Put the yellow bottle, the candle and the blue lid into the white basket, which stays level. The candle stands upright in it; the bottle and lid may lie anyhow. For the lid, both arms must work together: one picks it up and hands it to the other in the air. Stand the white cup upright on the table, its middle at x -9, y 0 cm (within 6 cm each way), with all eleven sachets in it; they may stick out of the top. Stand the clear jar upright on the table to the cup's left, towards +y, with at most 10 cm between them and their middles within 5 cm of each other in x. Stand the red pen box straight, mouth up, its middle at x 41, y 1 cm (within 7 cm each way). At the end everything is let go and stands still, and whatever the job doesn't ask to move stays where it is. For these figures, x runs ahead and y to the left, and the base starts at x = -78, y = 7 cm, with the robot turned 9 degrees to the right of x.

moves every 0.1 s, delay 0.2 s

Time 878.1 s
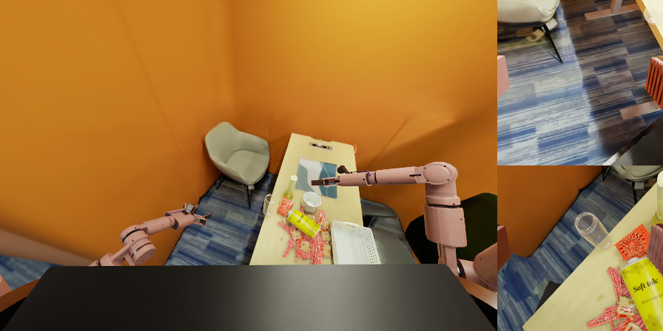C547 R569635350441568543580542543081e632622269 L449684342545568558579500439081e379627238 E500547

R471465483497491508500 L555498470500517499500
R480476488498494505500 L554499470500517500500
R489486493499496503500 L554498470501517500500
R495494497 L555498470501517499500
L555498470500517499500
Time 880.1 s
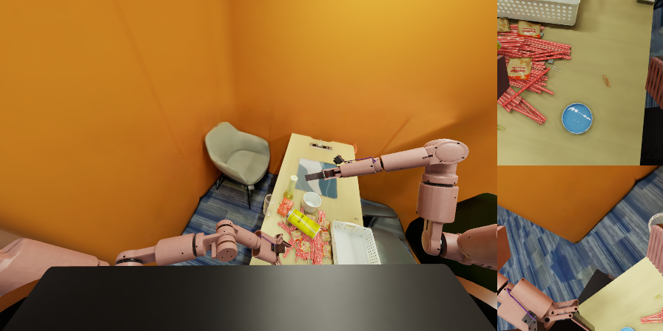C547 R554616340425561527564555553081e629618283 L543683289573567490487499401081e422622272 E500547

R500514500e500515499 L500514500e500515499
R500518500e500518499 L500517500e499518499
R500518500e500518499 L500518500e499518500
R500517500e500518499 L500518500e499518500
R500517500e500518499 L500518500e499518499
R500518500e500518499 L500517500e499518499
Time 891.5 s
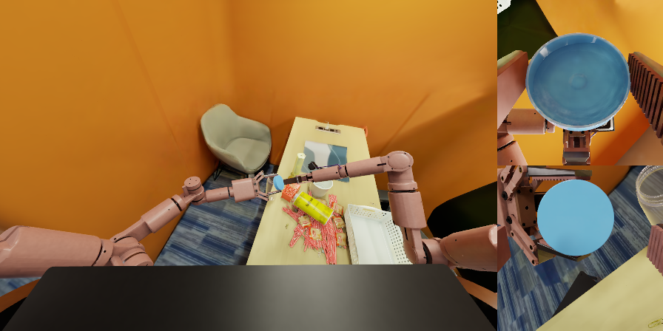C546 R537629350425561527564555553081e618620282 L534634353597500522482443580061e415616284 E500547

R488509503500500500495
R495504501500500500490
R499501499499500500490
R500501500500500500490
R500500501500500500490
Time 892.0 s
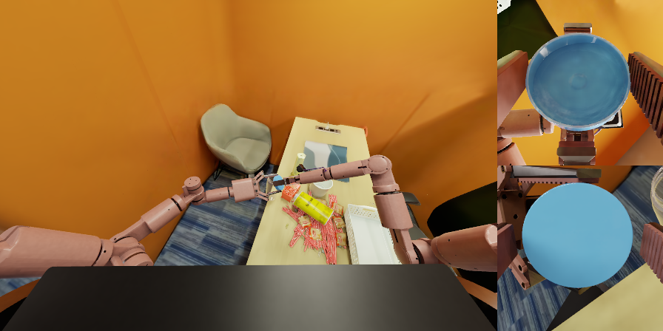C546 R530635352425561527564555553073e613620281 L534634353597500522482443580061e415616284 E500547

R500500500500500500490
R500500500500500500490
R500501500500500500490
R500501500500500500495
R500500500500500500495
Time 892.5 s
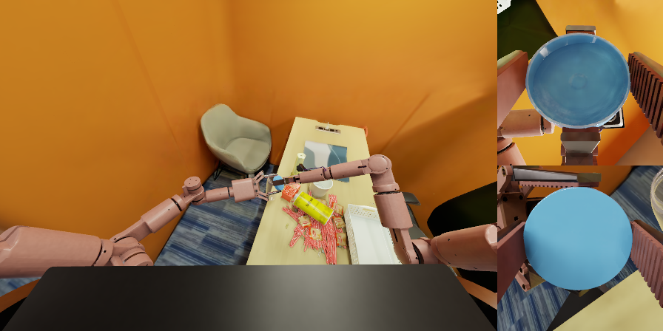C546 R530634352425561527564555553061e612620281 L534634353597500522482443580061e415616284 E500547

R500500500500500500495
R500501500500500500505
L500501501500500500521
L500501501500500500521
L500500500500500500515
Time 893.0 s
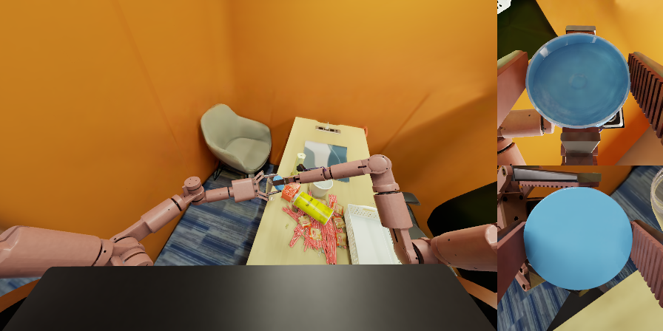C546 R530634352425561527564555553061e612620281 L534635353597500522482443580064e415616284 E500547

hold
hold
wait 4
R505496498 L494501498
R510492496 L487501497
R524489491500498498500 L472501494
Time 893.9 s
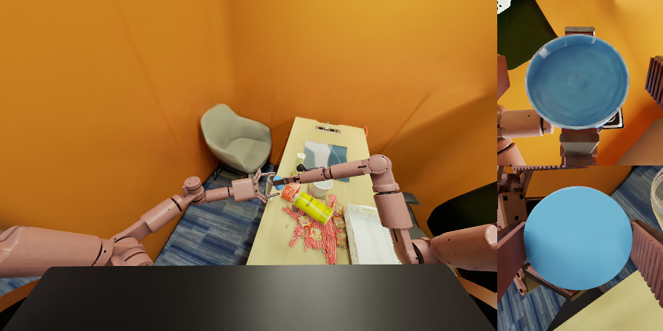C546 R530634352425561527564555553061e614620281 L533634353597500522481443580081e413617283 E500547

R536486486501497497500 L459500491
R546499482503493492500 L447500488
R553513477503489488500 L440498487
R555518476503488487500 L439497486
R555521476503488486500 L440495486
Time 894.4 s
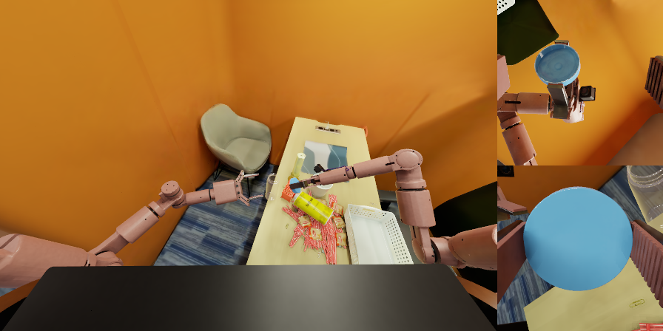C546 R548631344428567521563549560061e626617282 L513632348597499522481443580081e398622275 E500547

R554522475503488486500 L439495487
R554522475503487487500 L439495487e466498474
R555522475503487487500 L446496489e474497477
R555522475503488486500 L453496492
R554522475503488486500 L468497494
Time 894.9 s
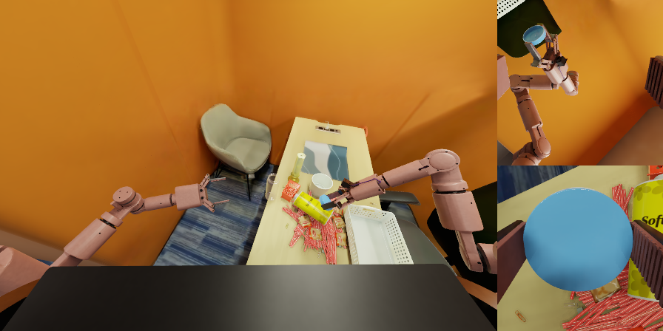C546 R578642330443582510555528579061e647611275 L480628340598499522482443580081e376623263 E500547

R554521474503487486500 L481499496
R554521473503487486500 L492500498
R554522474503488487500 L498501500
R551528476503489488500
R548533477503489488500
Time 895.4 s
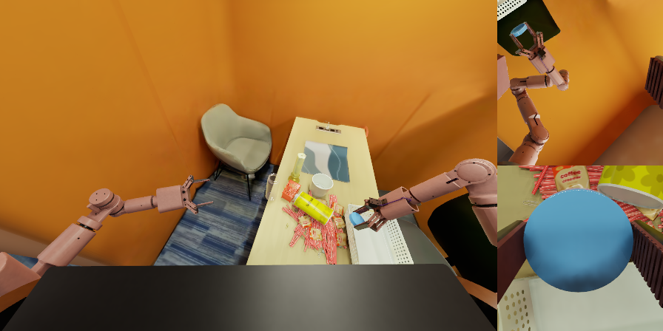C546 R608653317465593505538509592061e661603261 L468627338597500522481443580081e369621258 E500547

R533545482501493491500
R518556488500496495500
R507557493
R501555496
R499542498
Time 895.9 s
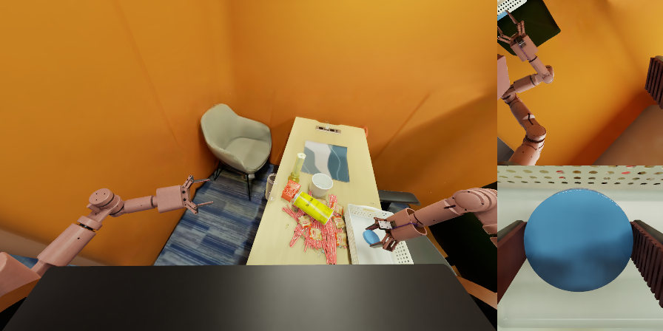C546 R627677309480598505524500597061e662602244 L468627338597500522481443580081e369621258 E500547

R499531499
R499521500
R499514499
R500507500500500500514
R499502500500501500514
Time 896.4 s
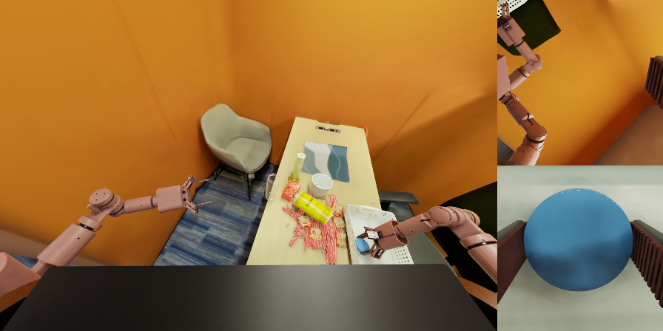C546 R627695308480598505524500597061e657607241 L468627338597500522481443580081e369621258 E500547

R500501500500500500510
hold
hold
hold
hold
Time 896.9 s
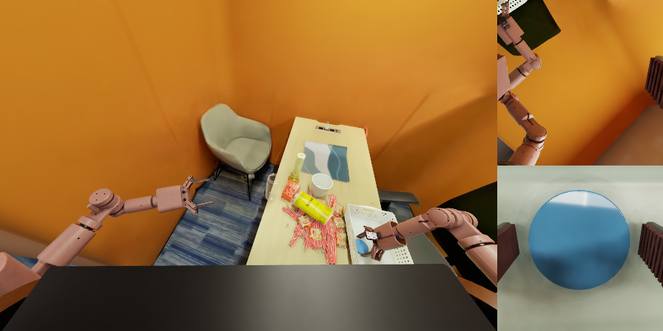C546 R627696307480598505524500597073e657607241 L468627338597500522481443580081e369621258 E500547

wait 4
R500493500
R500486500
R500470500
R500456500
R498446502500500500500
R496439503501501501500
R484444514503502503500
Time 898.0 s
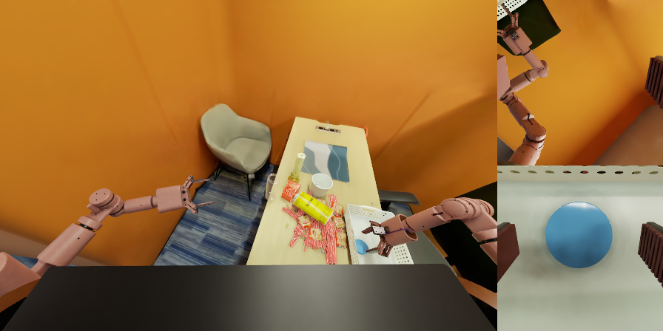C546 R626680308479598504524501597073e661603244 L468627338597500522481443580081e369621258 E500547

R472451522503503505500
R463458528504503507500
R459463533505504508500
R455468535504505509500
R453472536504505509500
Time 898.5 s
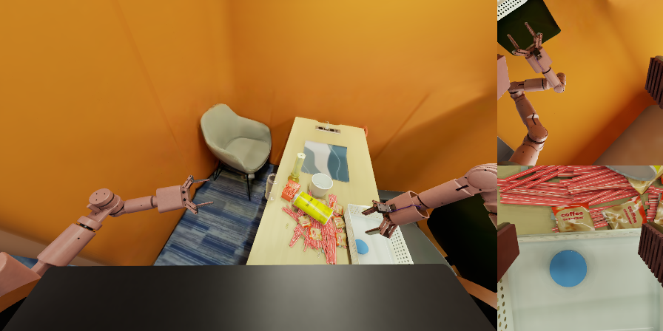C546 R612652318470595511531499595073e664601259 L468627338597500522481443580081e369621258 E500547

R451478537505504509500
R449484538505504509500
R447491538504505509500
R447496537504505509500
R447501537504504509500
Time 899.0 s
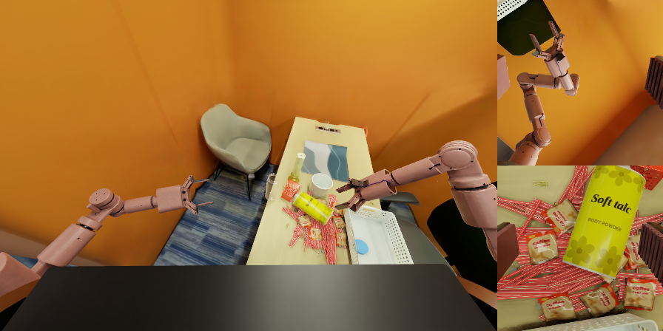C546 R585641338457588521540498591073e654604278 L468627338597500522481443580081e369621258 E500547

R446504537503504509500
R446507536503505509505
R447509536504505509505
R453511530503504508506
R458511526502503507500
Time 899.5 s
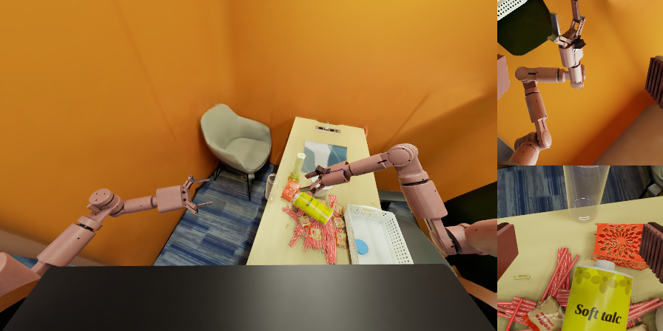C546 R557643359446577532550499587076e634612287 L468627338597500522481443580081e369621257 E500547

R471508518501502505500
R483505510501502503500
R493502504
R498501500
hold
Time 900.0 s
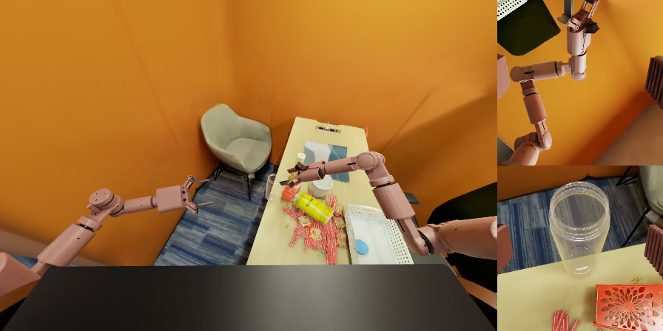C546 R541647370440571538554501584079e620616288 L468627338597500522481443580081e369621258 E500547

hold
R497503503
R493506507500499500500
R487517510
R483528512
R482531510
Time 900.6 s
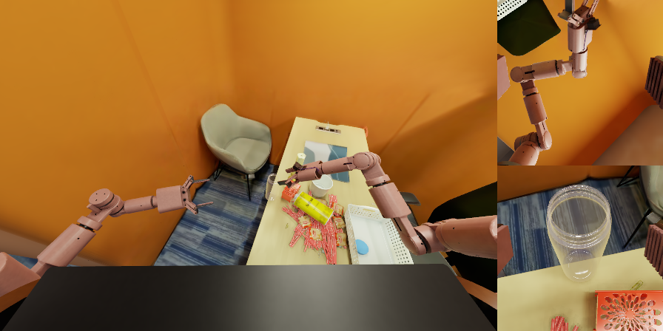C546 R538650372440571538554500584079e618616288 L468627338597500522481443580081e369621258 E500547

R483529509
R488521506499500500493
R492513503499500500493
R496506502500500500487
R499502500500500500487
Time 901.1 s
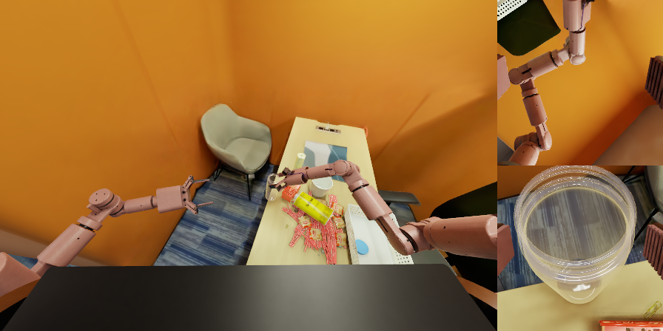C546 R531664377440571537554501584076e610617288 L468627338597500522481443580081e369621258 E500547

R500500499500500500487
R500500500500500500487
R500501500500500500493
R500500500500500500493
R500496500500500500493
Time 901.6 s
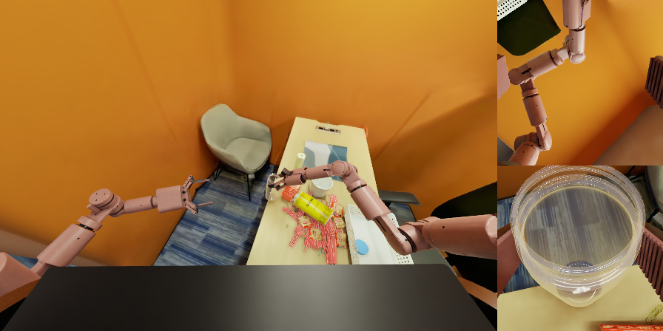C546 R530664377440571538554501584064e609616289 L468627338597500522481443580081e369621258 E500547

R500492500
R500483500
R500477500
R500482501
R500488501
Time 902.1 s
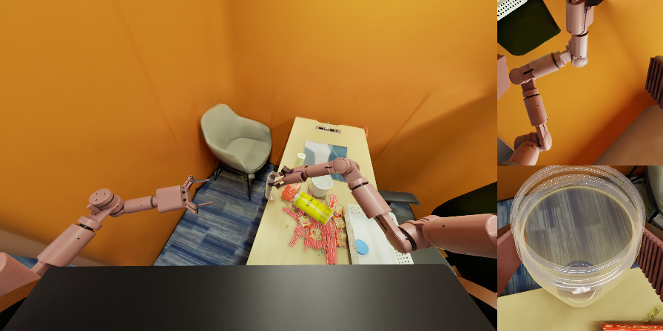C546 R530659376440571537554501584064e609616290 L468627338597500522481443580081e369621258 E500547

R500494501
hold
hold
hold
R499501494500498500490
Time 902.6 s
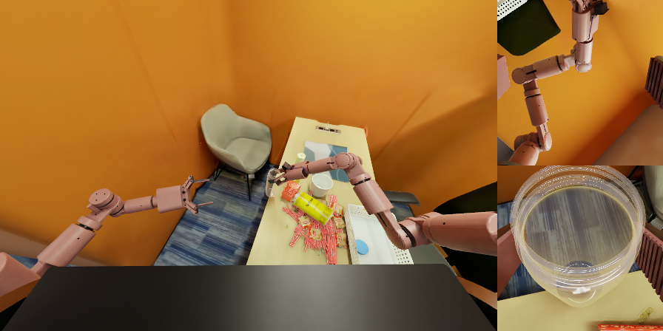C546 R530655377440571537553501585064e610615291 L468627338597500522481443580081e369621257 E500547

R498500488
R495500475500495500490
R492500463500491500490
R490500452500489500490
R489500444500488500490
R489501443500487499490
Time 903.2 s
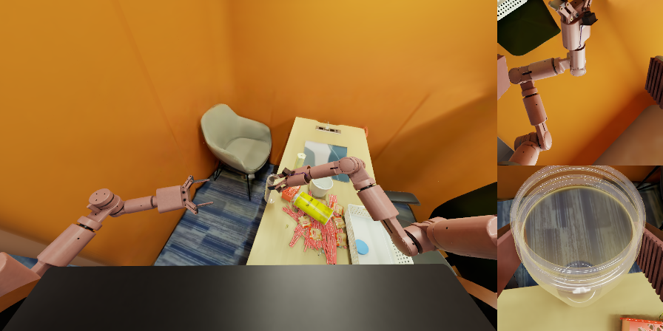C546 R527654364436570531544501590064e613617287 L468627338597500522481443580081e369621257 E500547

R489501443500487499490
R488500443500488500490
R488500442500488500490
R489499442500487500490
R489499442500487500490
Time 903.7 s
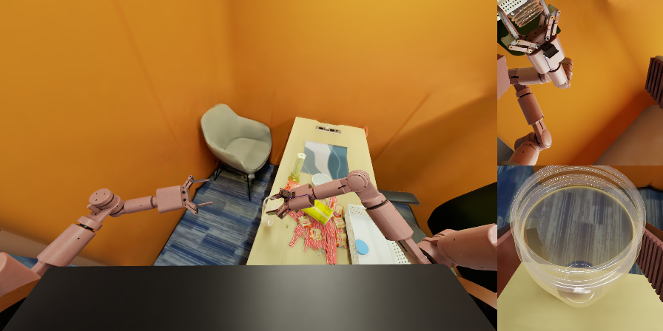C546 R520653332431571515522500598064e618620277 L468627338597500522481443580081e369621257 E500547

R489500446499488500490
R489500450499489500490
R492508464500492500490
R495516476500495501490
R498521488
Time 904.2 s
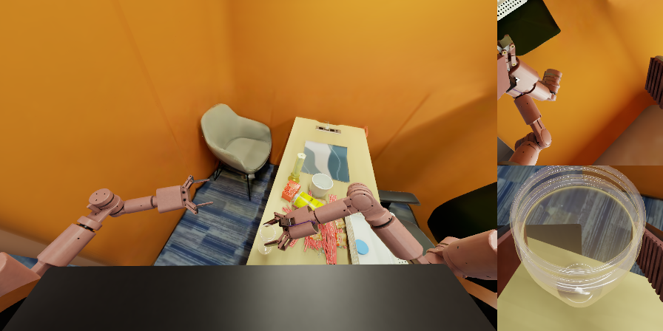C546 R515654303430571498499501600064e620622270 L468627338597500522481443580081e369621257 E500547

R500523496
R501517499
R500510499
R500505499500499500518
R500501499500499500518
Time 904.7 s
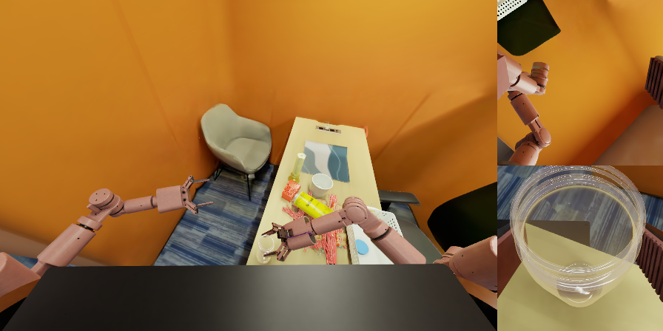C546 R514663299429571496496501600064e622623263 L468627338597500522481443580081e369621257 E500547

R500500500500500500514
hold
hold
hold
hold
